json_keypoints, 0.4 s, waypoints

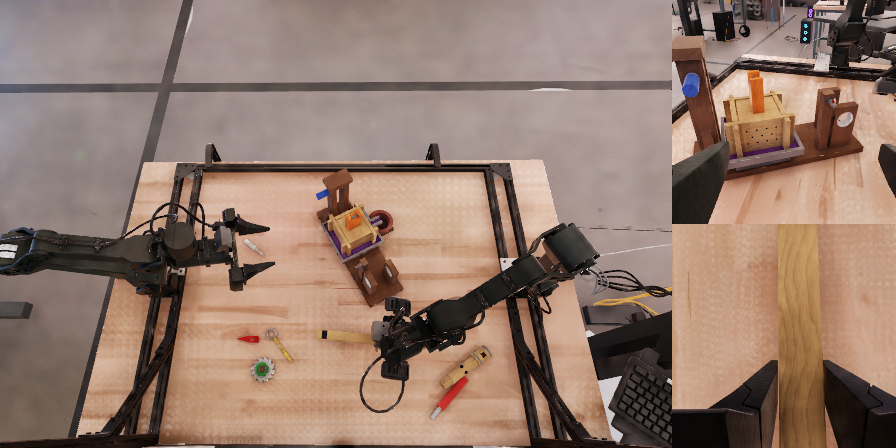R -137 -87 46, 5 48 -87, 100 -10 1, 20. L 45 172 198, 21 -95 -22, -98 -21 -1, 79. Camera -298 5 1043, 43 1 -90, 1 -100 -1
{"right": {"points": [-143.4, -145.4, 150.6, -156.7, -85.4, 45.7, -117.0, -89.3, 46.0]}, "left": {"points": [19.5, 286.2, 224.8, -3.3, 161.4, 197.5, 92.9, 182.6, 198.2]}}

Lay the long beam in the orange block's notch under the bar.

{"right": {"points": [-99.9, -133.4, 225.8, -93.8, -77.8, 118.8, -69.0, -87.4, 118.5]}, "left": {"points": [19.6, 286.2, 224.8, -3.8, 161.5, 197.4, 93.2, 182.6, 198.1]}}
